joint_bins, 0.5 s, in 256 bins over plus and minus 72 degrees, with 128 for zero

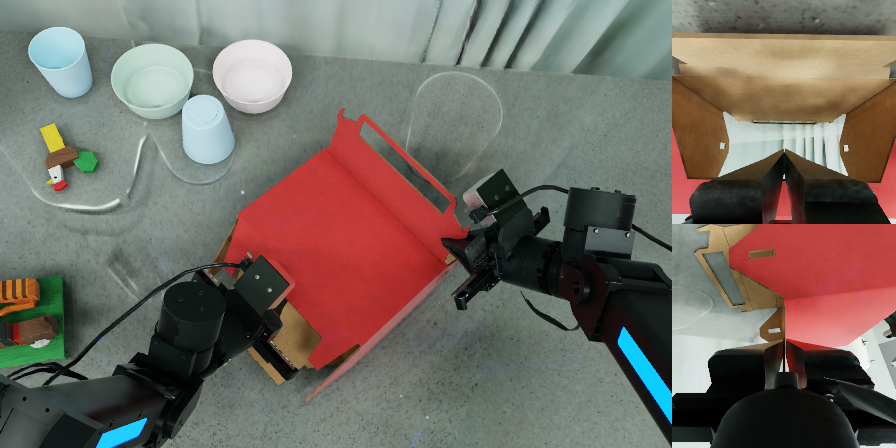R joints -7 108 68 -17 -40 -33, 447 -198 165, 47 58 -66, -66 73 17, 3. L joints -25 120 47 40 19 12, 402 0 84, 56 -63 -54, 74 67 -2, 0. Camera 168 6 853, 40 -9 -91, -2 -100 8

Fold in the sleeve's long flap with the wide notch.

128 128 128 128 128 128 0 128 128 128 128 129 128 0
